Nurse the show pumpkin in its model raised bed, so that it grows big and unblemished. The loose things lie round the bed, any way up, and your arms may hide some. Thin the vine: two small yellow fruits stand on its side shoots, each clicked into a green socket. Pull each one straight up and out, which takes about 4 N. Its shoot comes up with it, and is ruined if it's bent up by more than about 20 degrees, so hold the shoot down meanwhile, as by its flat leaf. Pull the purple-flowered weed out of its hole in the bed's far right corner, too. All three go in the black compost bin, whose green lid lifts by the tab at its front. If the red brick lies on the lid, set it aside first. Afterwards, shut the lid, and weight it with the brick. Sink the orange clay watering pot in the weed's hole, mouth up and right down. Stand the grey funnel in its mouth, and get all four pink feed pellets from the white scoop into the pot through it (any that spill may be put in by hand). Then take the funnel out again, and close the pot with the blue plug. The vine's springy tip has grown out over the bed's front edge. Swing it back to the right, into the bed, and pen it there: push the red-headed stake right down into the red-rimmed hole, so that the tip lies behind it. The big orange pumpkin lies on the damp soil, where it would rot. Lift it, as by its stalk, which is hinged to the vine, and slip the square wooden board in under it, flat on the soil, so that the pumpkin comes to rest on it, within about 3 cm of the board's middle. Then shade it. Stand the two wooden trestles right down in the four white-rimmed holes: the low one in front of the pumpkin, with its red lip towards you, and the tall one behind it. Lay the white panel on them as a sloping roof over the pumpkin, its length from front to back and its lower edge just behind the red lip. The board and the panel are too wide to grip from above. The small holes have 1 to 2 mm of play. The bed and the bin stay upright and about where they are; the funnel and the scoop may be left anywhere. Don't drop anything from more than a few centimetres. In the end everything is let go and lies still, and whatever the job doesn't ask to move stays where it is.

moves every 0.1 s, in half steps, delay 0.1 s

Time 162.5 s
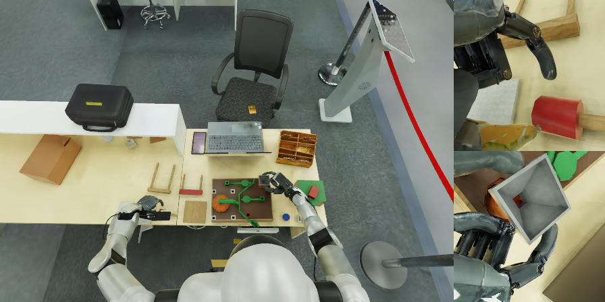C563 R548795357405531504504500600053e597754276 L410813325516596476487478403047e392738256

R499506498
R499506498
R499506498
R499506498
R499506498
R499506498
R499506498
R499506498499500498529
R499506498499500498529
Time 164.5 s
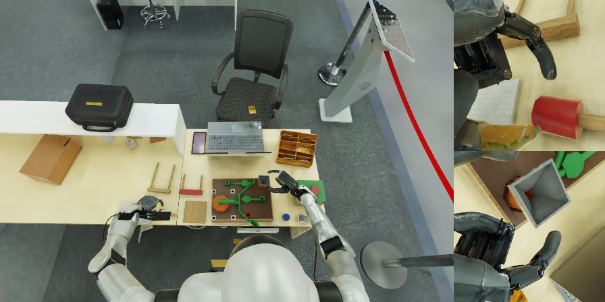C563 R554786353411546502503501600073e609755268 L410813325515596476487478403047e392738256

R517506433499498465500
R518508431499500467500
R513508451498500480500
R516510452498500480500
R521514442498502471500
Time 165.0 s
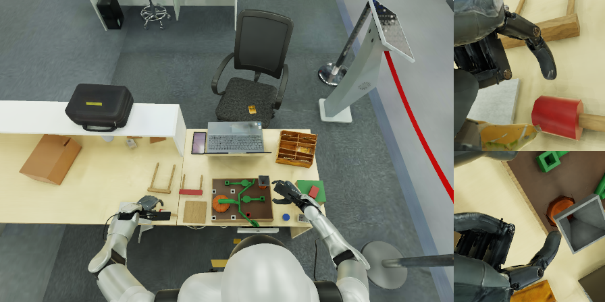C563 R559787339426568501504502600073e619756257 L410813325515596476487478403047e392738256

R517512450498500478500
R522514452498500480500
R532516445499502473500
R524516454498502478500
R530516458498502478500e513498465
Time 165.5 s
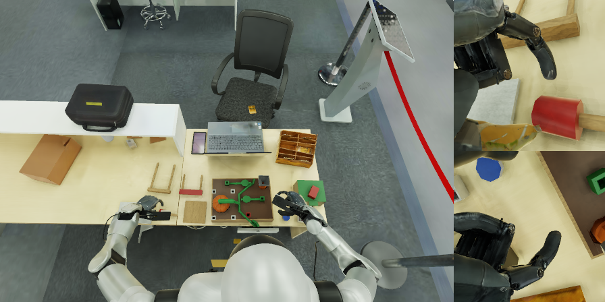C563 R565790326443582501506502600073e626755248 L410813325515596476487478403047e392738256

R541518453498504471500e449546415
R532514464498504480500
R532520464496508485500
R553520468498506471500
R535514476497504482500e463516458
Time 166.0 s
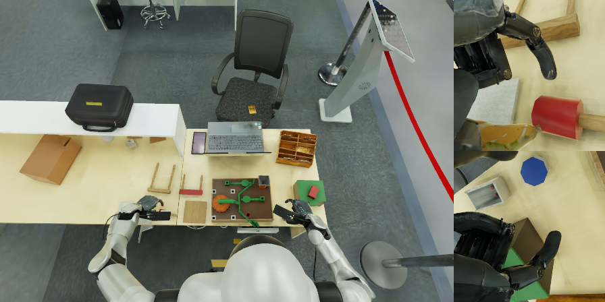C563 R575795317464593502509501600073e619760234 L410813325515596476487478403047e392738256

R537516483498506480500e477508471
R553520483500508471500
R537516485499504482500
R538518494498504480500
R555526497498508469500e478508487
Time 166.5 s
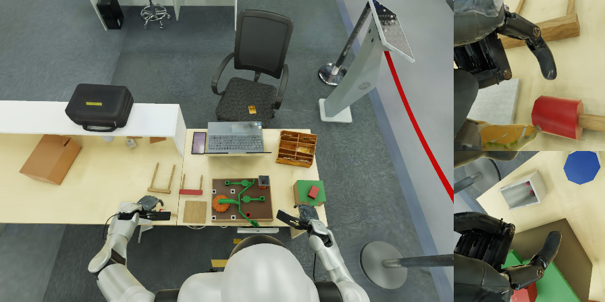C563 R586799312484599502513500599074e615762227 L410813325515596476487478403047e392738256

R536520496499506482500e472510487
R525522499498506486500
R532528502498508480500
R528526505500506479500e475510499
R516514504501502489500e465512495
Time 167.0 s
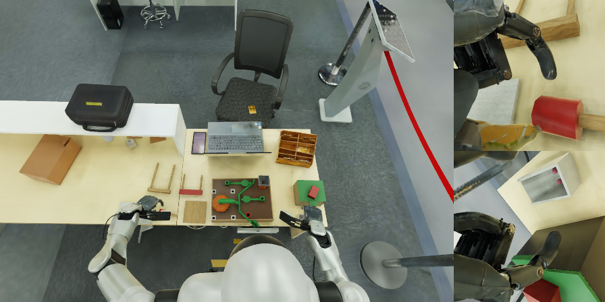C563 R596805312505600502519497598074e611763225 L410813325515596476487478403047e392738256

R506516500498504494500
R510520499499506490500
R507520502499504490500
R505514503500502492500e462510498
R505510503500502494500e455510496
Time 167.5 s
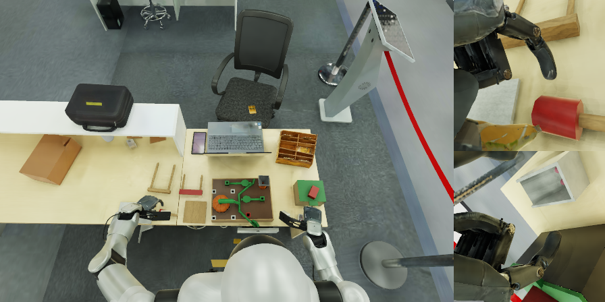C563 R599809313515599501521496598074e606765225 L410813325515596476487478403047e392738256

R502514499499504496500
R506514500500504494500
R507512502500502494500
R502508501
R502502501e485502500
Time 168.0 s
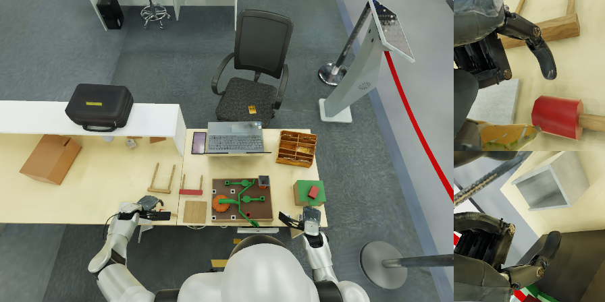C563 R599813313519598501523495597074e600767225 L410813325515596476487478403047e392738256

Re485502500
hold
hold
hold
R502508501499500498484
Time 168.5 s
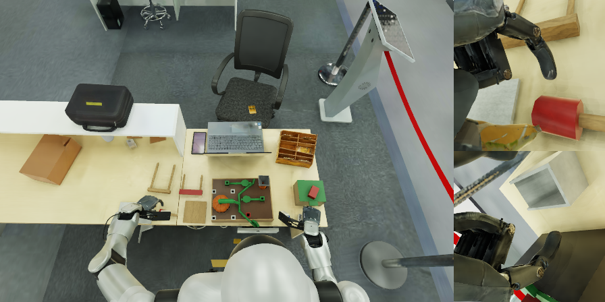C563 R599813313520598501523494597074e599767225 L410813325515596476487478403047e392738256

R502514501499498498484
R501516502500496500493
R501514502
R501512502499498498500
R501510504501496498500
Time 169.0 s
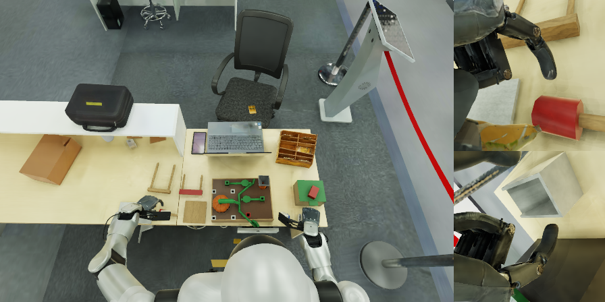C563 R600816313520598501522495598062e599767225 L410813325515596476487478403047e392738256

R501510504
R501508502
R499504502
hold
hold
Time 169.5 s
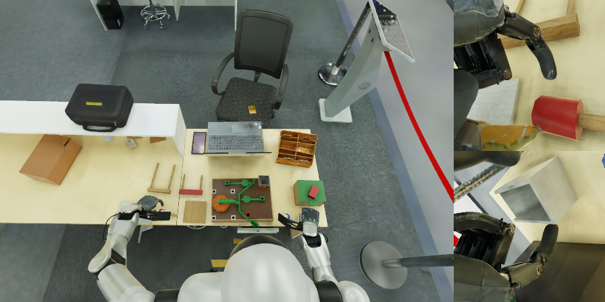C563 R600818313521598501520494598062e599767225 L410813325515596476487478403047e392738256

hold
R501498502500498500460
R500500500500498500460
R500500500500500500468
R500500500500500500469
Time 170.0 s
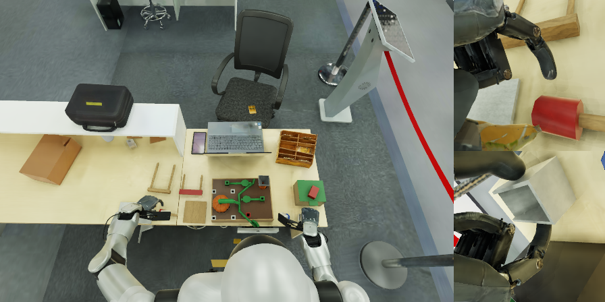C563 R600818313521598502519494598036e600767225 L410813325515596476487478403047e392738256

R500500500500500500469
R500474500
R500450500
R502464501
R502490499
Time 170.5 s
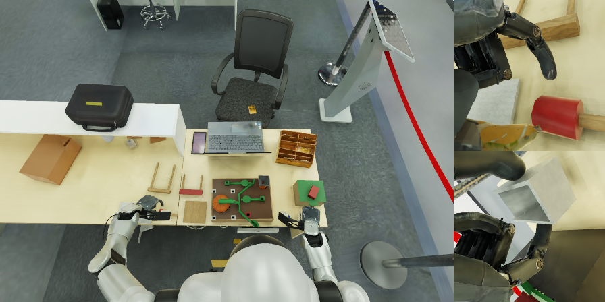C563 R599812314521598502519494598036e600767225 L410813325515596476487478403047e392738256

hold
hold
hold
hold
hold
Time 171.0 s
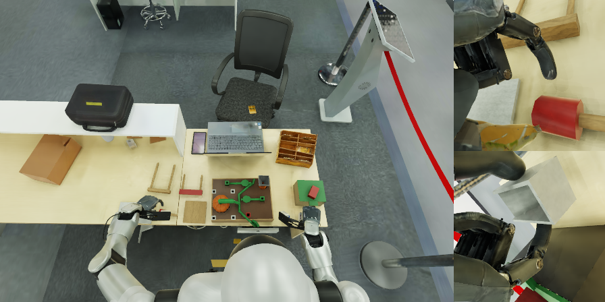C563 R600812314521598502519494598036e600767225 L410813325515596476487478403047e392738256

hold
hold
hold
hold
hold
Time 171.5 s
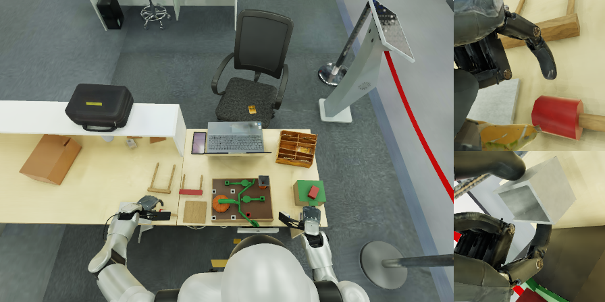C563 R600812313521598502519494598036e600767225 L410813325515596476487478403047e392738256

hold
hold
hold
hold
hold
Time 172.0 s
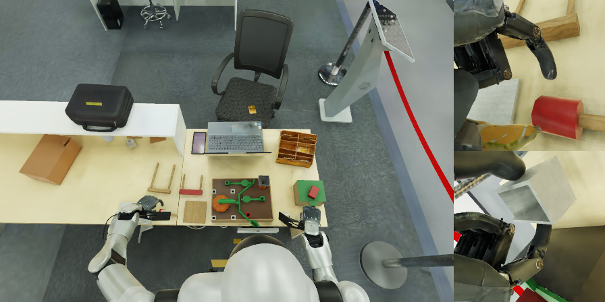C563 R600812313521598502519494598036e600767225 L410813325515596476487478403048e392738256

hold
hold
hold
hold
R486468510507492502490
R472436520514486504490
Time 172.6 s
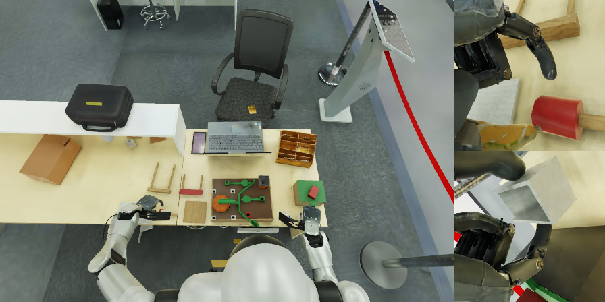C563 R599811314521598503519493598036e600767225 L410813325515596476487478403048e392738256

R448428537516484506490
R429436551514484504490
R430448553512488505490
R440460546509492504490
R445466540509492502490
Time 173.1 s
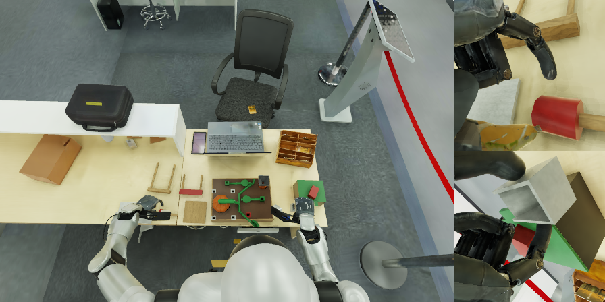C563 R586796324516598515507483598036e598767231 L410813325515596476487478403048e392738256

R462478527507494502490
R462480527505496503490
R451476534506494500490
R441470541509492502490
R462480527505494503490
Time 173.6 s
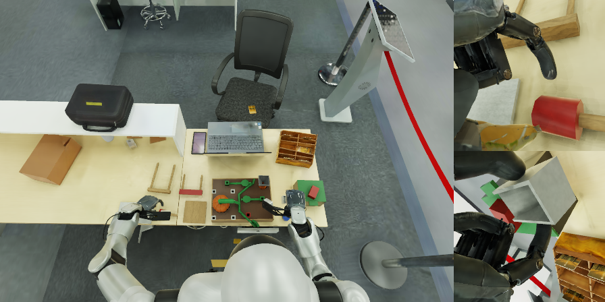C563 R574789332513597522502478597036e593768240 L410813325515596476487478403048e392738256

R462482529505496503490
R450480537506494500490
R439474542509492502490e480492547
R460480528505494503490e491494534
R461482530504494501490
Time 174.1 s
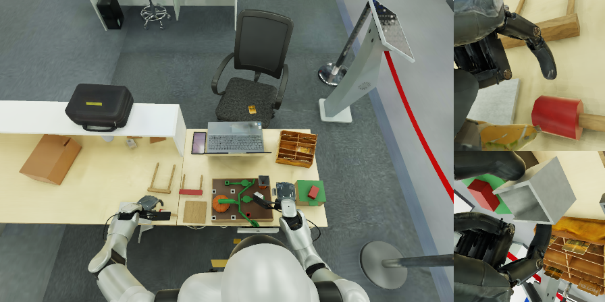C563 R563785340511596527498473596036e587767249 L410813325515596476487478403048e392738256

R448484537507494502490
R440478544509492504490
R460484528504494501490
R458488528506494500490
R448490537509492502490e490484540
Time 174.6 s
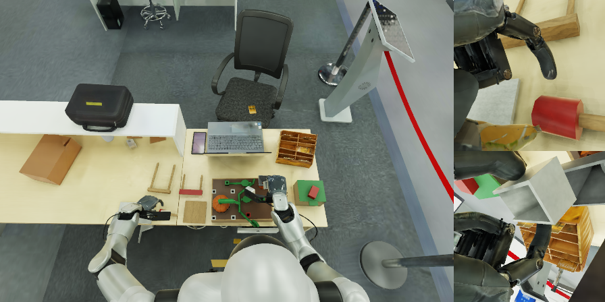C563 R552781348508594532494468595036e583764257 L410813325515596476487478403048e392738256

R440488539509490504490e490482544
R464490529506492500490
R469500523507492502490
R467504524509492504490
R468506519506492500490
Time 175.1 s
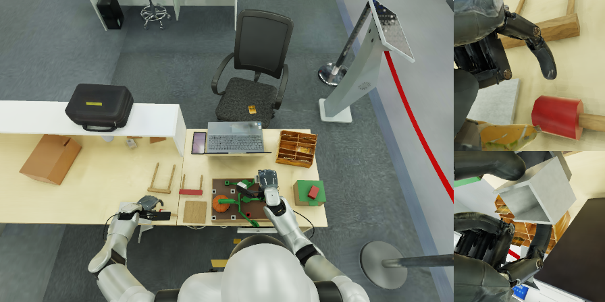C563 R541780356503592539488462592036e580761264 L410813325515596476487478403048e392738256

R477504513504494501490
R488508508504496501490e510494514
R493514504504496501490e515496510
R499516504
R497514503502496499490
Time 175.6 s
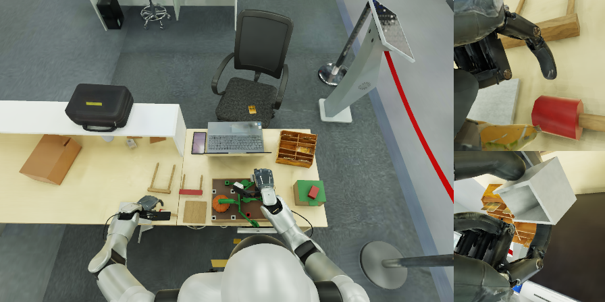C563 R538783359500590543485458590036e580760267 L410813325515596476487478403048e392738256

R494510502
R497510503502498499490
R495512504504498499490
R496508501
R496502499
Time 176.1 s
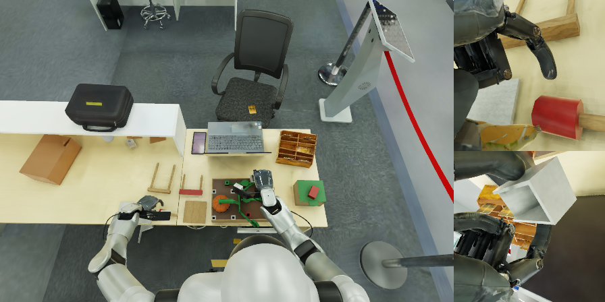C563 R537786359500590544484456589036e581760267 L410813325515596476487478403048e392738256

R496500501e508498506
R496500501e508498506
hold
hold
hold
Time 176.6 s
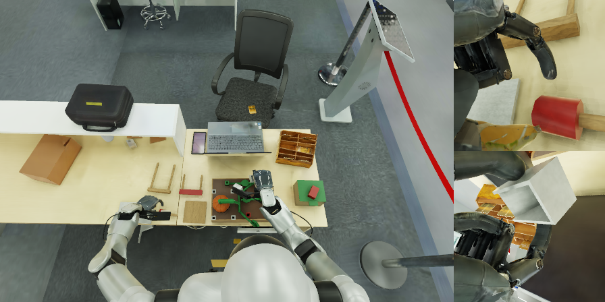C563 R537786359500590545483456588036e581760267 L410813325515596476487478403048e392738256

hold
R500500500500496515490
R502502501499494527490
R508506500500498531490
R506506498500500531490
